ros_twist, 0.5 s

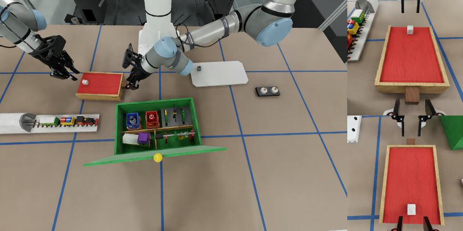R 307 -401 109, 2 34 -94, 100 -6 0, 37. L 323 -164 60, -4 -64 -77, -100 7 0, 44. Camera 804 7 707, -41 7 -91, 6 100 5

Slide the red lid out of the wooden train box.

right_twist: {linear: {x: 0.000, y: 0.000, z: 0.000}, angular: {x: 0.00, y: 0.00, z: 0.00}}
right_gripper: {position: 0.038}
left_twist: {linear: {x: 0.000, y: -0.012, z: -0.014}, angular: {x: 0.00, y: 0.00, z: 0.00}}
left_gripper: {position: 0.044}
